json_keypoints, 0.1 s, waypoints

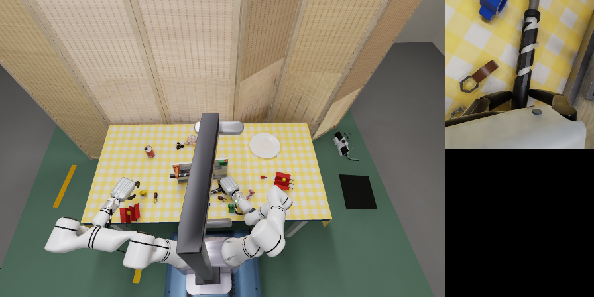R 391 -74 23, 7 37 -93, 86 44 24, 22, tips -7 78 132, -5 123 139, -14 89 85, -32 88 81, -51 93 79. L 330 374 193, 19 -32 -93, 87 -38 31, 33, tips 13 68 134, 16 123 141, 20 86 84, 37 87 77, 56 94 73. Camera -163 -44 1365, 53 -3 -85, -5 -100 1
{"right": {"points": [381.8, -118.5, 134.0, 372.4, -83.7, 17.6, 408.7, -65.0, 28.0], "thumb": [-7.3, 77.5, 132.2], "index": [-5.4, 123.3, 139.0], "middle": [-13.8, 88.7, 85.3], "ring": [-31.9, 88.1, 81.1], "little": [-51.0, 93.2, 78.5]}, "left": {"points": [307.3, 412.4, 304.7, 352.9, 363.4, 201.6, 306.8, 383.8, 185.2], "thumb": [13.0, 67.7, 134.3], "index": [15.6, 123.3, 140.7], "middle": [20.2, 86.5, 84.0], "ring": [37.4, 87.5, 77.2], "little": [55.5, 93.8, 72.5]}}

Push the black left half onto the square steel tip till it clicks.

{"right": {"points": [386.2, -134.7, 192.7, 386.8, -95.1, 79.0, 404.0, -86.2, 83.9], "index": [-5.4, 122.8, 138.8], "middle": [-13.9, 88.7, 85.4]}, "left": {"points": [306.5, 411.4, 304.6, 354.1, 361.8, 202.1, 304.0, 384.0, 184.3], "thumb": [13.0, 69.4, 134.0], "index": [15.6, 121.8, 140.2], "middle": [20.2, 86.5, 83.9]}}
